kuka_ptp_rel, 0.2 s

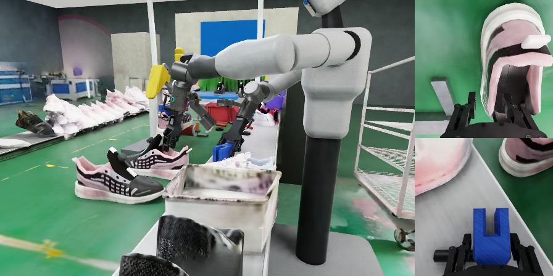R joints 54 3 -84 -92 83 48 -39, 340 228 38, 31 57 -76, 88 -48 -1, 52. L joints -80 53 88 -79 51 -61 -45, 522 305 62, 25 -4 -97, 12 99 -1, 37. Camera 146 1144 328, 27 -93 -25, -96 -28 1

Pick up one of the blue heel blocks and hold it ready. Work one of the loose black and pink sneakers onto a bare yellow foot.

R: PTP_REL {A1 1.33, A2 0.08, A3 -0.96, A4 -0.01, A5 1.31, A6 -0.57, A7 0.02}
R: GRIP(10.5)
L: PTP_REL {A1 0.68, A2 -0.09, A3 -0.07, A4 0.11, A5 1.50, A6 0.38, A7 1.00}
L: GRIP(0.0)
